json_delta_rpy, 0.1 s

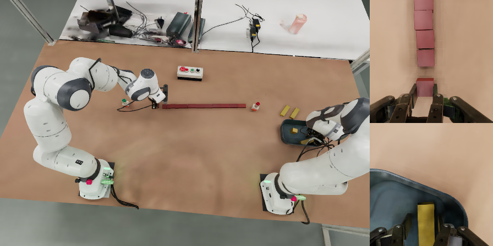R 296 -769 21, -12 -4 -99, -93 -35 12, 48. L 459 237 24, 0 0 -100, -100 -9 0, 28. Camera -141 14 1178, 39 1 -92, 8 -100 2

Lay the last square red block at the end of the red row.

{"right": {"position": {"x": -0.3, "y": -0.4, "z": 0.0}}, "left": {"position": {"x": 0.4, "y": -3.2, "z": -1.3}, "grip": 0.00}}
